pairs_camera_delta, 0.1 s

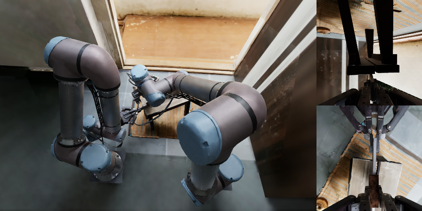R -40 -27 1032, 15 38 91, -50 -77 40, 18. L -119 27 1040, 85 -46 26, -53 -75 39, 7. Camera 1153, 1 -47 -88

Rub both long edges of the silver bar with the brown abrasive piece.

R: position x=+87 y=-43 z=+25 rotation rx=+1.8 ry=+2.7 rz=-1.4 grip=-18 | L: position x=+0 y=+0 z=+0 grip=-7
